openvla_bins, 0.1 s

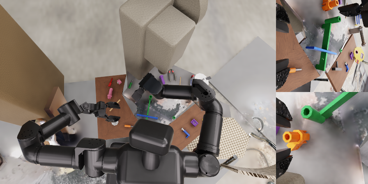R 90 -31 1308, 16 12 98, -74 -64 20, 44. L -123 136 1238, 81 17 56, 3 94 -33, 54. Camera 1302, 1 -32 -95

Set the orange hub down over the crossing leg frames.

129 128 130 128 128 128 137 128 128 128 128 128 128 170
